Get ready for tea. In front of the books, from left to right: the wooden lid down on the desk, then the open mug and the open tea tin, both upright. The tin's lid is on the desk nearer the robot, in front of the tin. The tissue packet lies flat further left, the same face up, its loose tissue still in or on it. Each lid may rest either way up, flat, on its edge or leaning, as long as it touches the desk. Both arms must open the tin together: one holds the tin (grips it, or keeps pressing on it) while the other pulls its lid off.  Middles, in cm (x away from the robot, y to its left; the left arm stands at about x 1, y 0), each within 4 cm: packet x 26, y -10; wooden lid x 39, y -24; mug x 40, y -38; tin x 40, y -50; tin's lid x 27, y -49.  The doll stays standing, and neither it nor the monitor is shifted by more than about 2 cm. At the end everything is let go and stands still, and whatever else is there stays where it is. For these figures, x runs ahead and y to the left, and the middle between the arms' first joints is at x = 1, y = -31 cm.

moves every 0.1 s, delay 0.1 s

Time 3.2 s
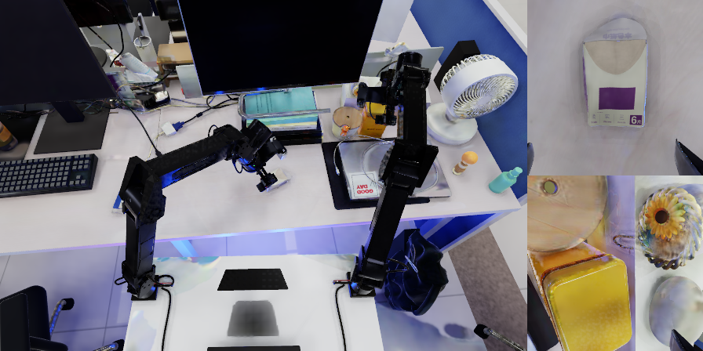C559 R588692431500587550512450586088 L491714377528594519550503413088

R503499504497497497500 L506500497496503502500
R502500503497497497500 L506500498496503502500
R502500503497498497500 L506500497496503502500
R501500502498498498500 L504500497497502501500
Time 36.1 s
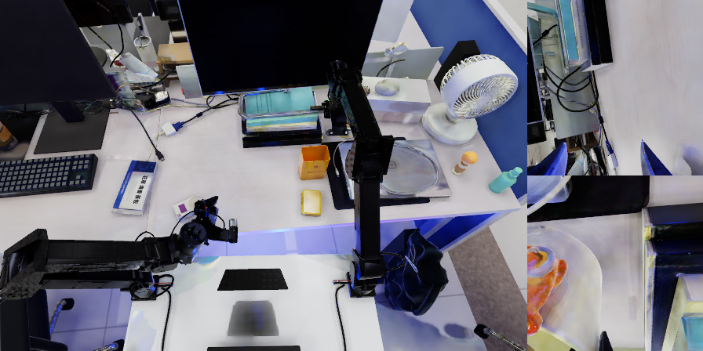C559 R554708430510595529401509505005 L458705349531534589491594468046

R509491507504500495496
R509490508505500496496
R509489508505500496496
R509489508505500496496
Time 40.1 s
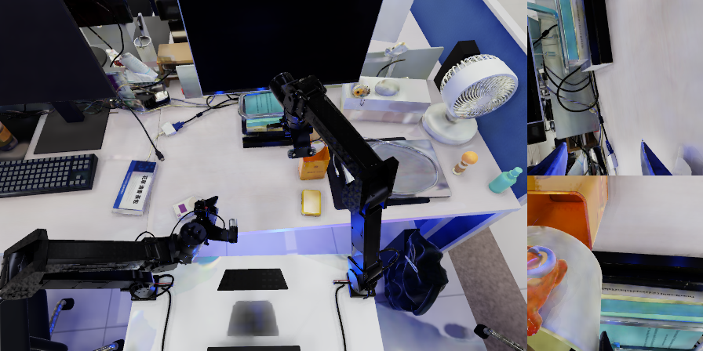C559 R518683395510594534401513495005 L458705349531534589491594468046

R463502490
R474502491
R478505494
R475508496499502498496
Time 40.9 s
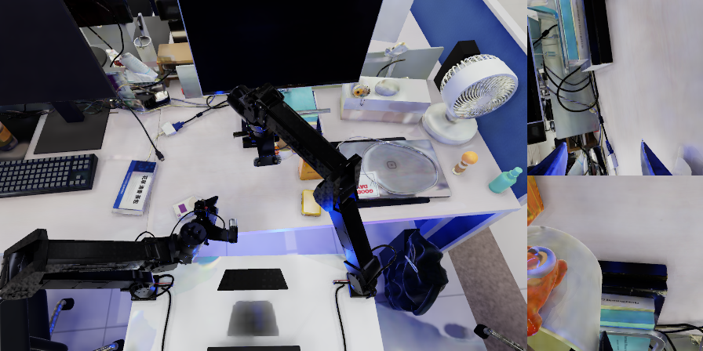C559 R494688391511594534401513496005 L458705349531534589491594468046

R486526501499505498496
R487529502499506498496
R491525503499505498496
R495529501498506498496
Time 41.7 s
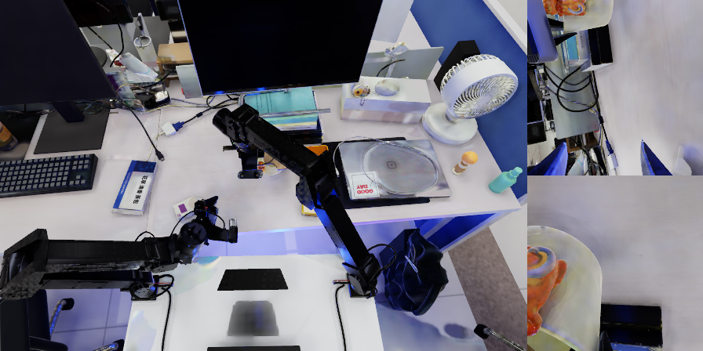C559 R487710393518594529402517508005 L458705349531534589491594468046

R503521500499504499496
R503514499
R503511498
R504506498499500498522
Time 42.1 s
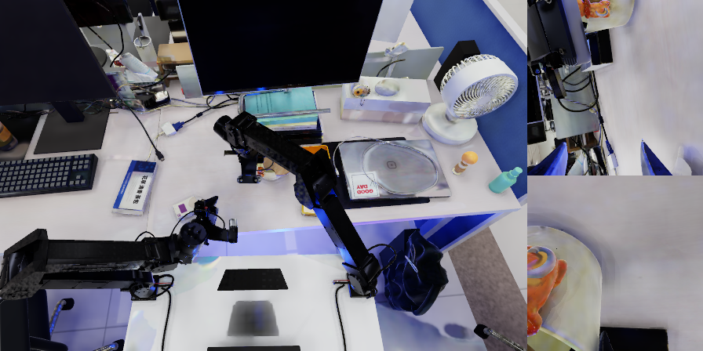C559 R487717393519594528402517512005 L458705349531534589491594468046

R505503498499500499522
R504503496498500500516
R503502494497500501500
R502494492497500501500
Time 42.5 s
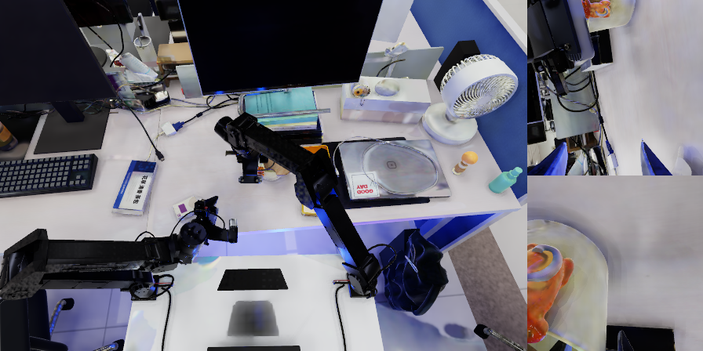C559 R488717394521593530402518512026 L458705349531534589491594468046

R501488491497500500500
R501478488496500500500
R501472485496500500500
R501475485496500500500
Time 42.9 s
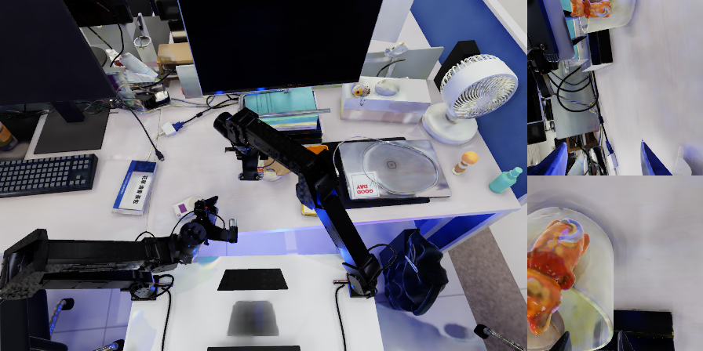C559 R488710393521593530402518512026 L458705349531534589491594468046

R501480486496500500500
R501492489496501500500
R501501491496501500500
R501505492496500500500
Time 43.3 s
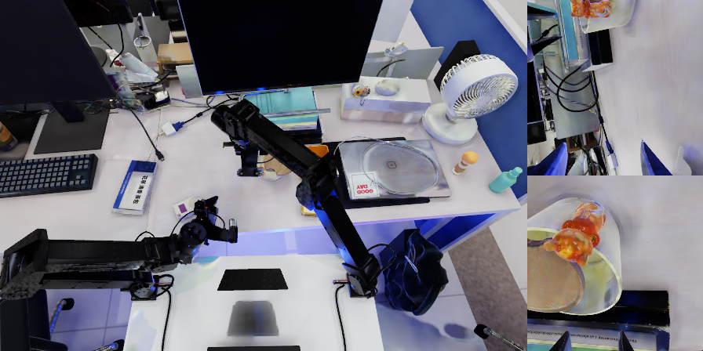C559 R488702391521593531402518512026 L458705349531534589491594468046

R500505493496500500500
R499504494496500501500
R499503494497500501500
R500504494497500500500
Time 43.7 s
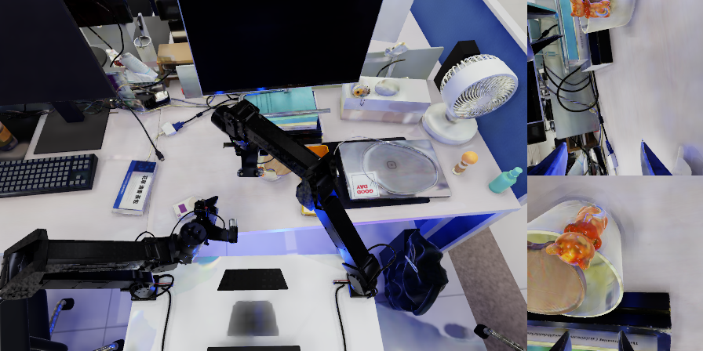C559 R488703391521593530402518512026 L458705349531534589491594468046

R500502496
R499500498
hold
R500502499
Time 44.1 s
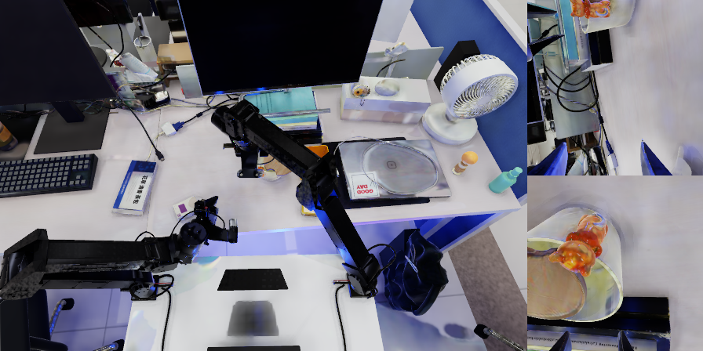C559 R488703390520594528402518512026 L458705349531534589491594468046

R500502499
R500502500
hold
hold
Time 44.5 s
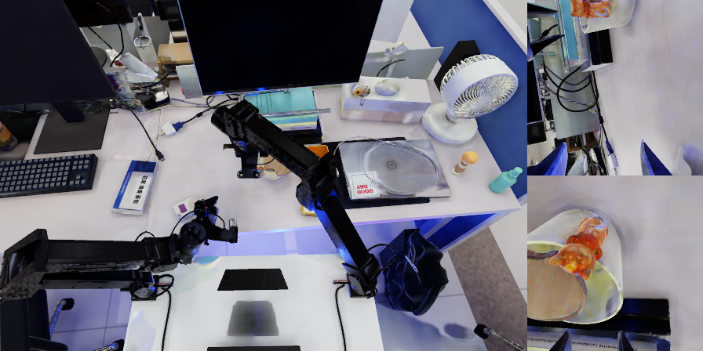C559 R488703390521594528402518512026 L458705349531534589491594468046

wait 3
R507495500
R513489499
R522480499 L508500501
R528474499 L516500501501499501500
R531474500 L525498502501498500500
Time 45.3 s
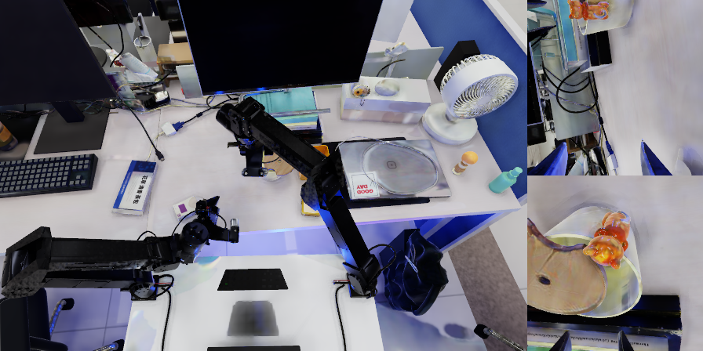C559 R492701389521594527402518512026 L458705349531534589490594467046

R533476500 L529497504501497499500
R525483500 L523498503501497498500
R526486501500500501510 L524499503501497498500
R531488502500500501510 L530499504501496499500
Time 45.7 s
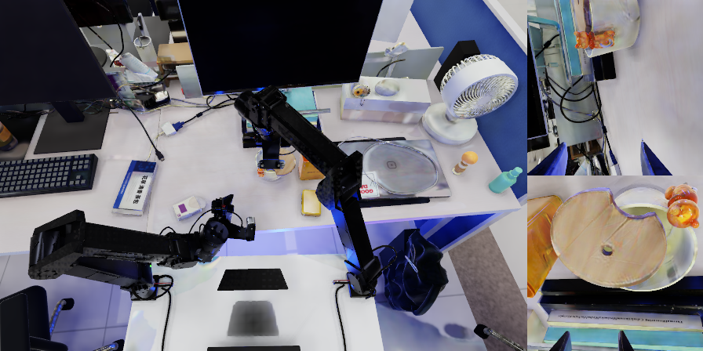C559 R505692390521594527402518513028 L469705351528533590490594468046

R528489503501500501506 L526498503501497499500
R529491505502500501514 L524499502501497499500
R531495506502500501514 L525499503501496500500
R534495507502500501508 L527499503501497500500
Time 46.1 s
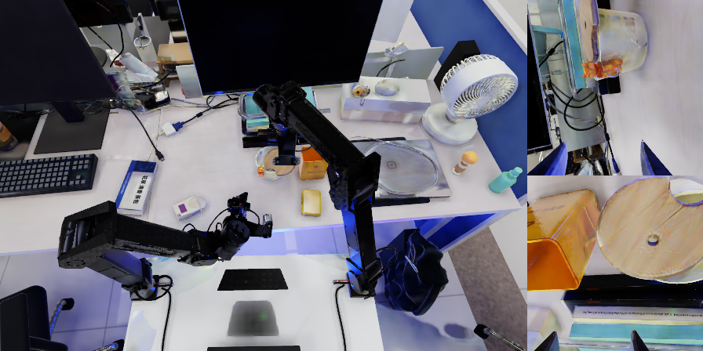C559 R516689391521594527403517514044 L480705352525532591491595469046

R535495508502500501513 L525501504501497501500
R535496508502500501512 L525502506501497501500
R529497507502500501507 L520502505501497501500
R530496508502500501514 L520503509501497501500
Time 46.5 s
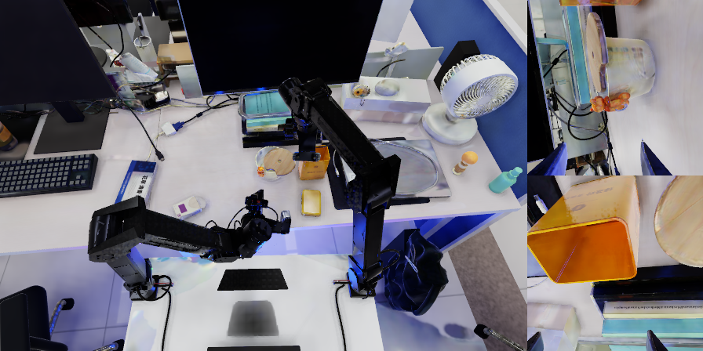C559 R530688394520594527403516517060 L491705355522530593493595470046

R532496508502500501513 L522504512502497501500
R530496507502500501507 L520504513502497501500
R526496506502500500511 L516503514502497501495
R520497505502499500510 L514502514502497501495
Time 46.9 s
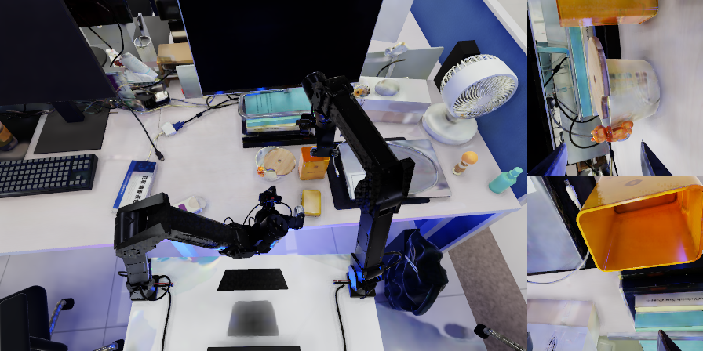C559 R542687396520594528403515519075 L499706359519529594493596472045

R517497504502499500506 L511502513
R515497504 L509501510
R510498503 L506501507
R508498503501499501506 L505501505500499501500
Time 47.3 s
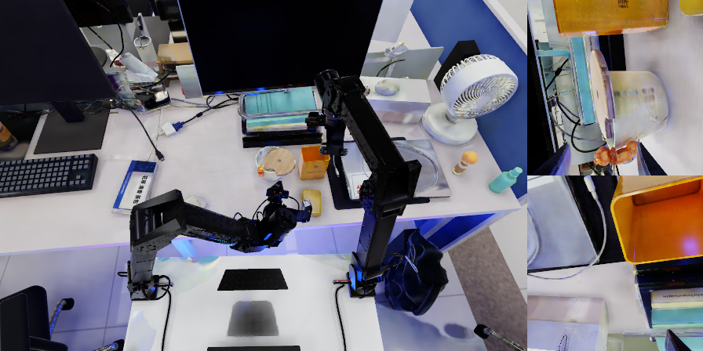C559 R548687397520594528403515519082 L504707363517528595493596473041

R507498503501500501506 L505502505
R508497503 L505502505
R508497503 L504503505501500501500
R508497503 L504503505
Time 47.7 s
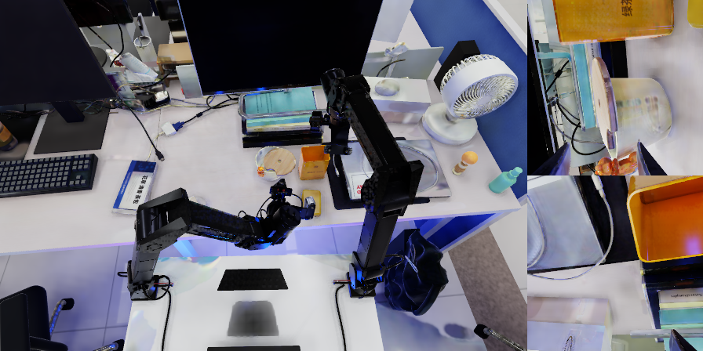C559 R551687398519594528403514520088 L506707365516527595494596473041

R507497503 L504502504
R504497502 L503500503
R501497502
R500497502
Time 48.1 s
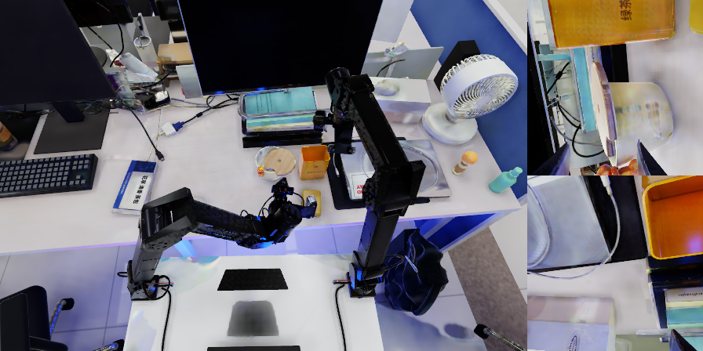C559 R553687398519594528403514520088 L507708367516527595493596474041

R500497501
R500497501
R500497502
R500498501
hold
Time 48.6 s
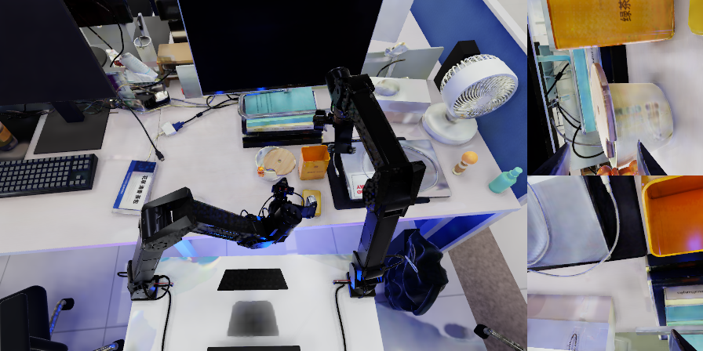C559 R553686399519594529403514519088 L507708367516527595493596474041

hold
hold
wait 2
L500502505
L501505511500499501500
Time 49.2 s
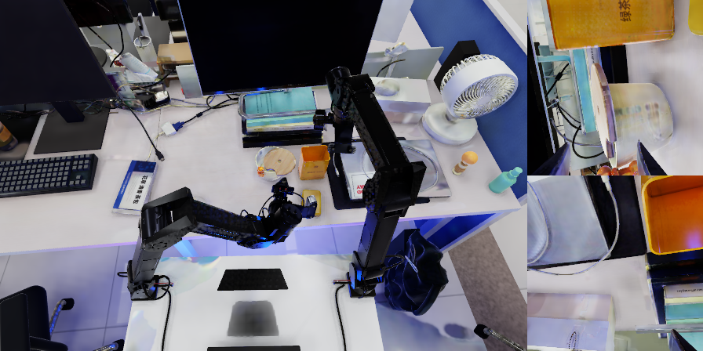C559 R553686399519594529403513519088 L507708367516527595493596474041

L501508519500499501495
L502509523500499500495
L503507522
L504504521
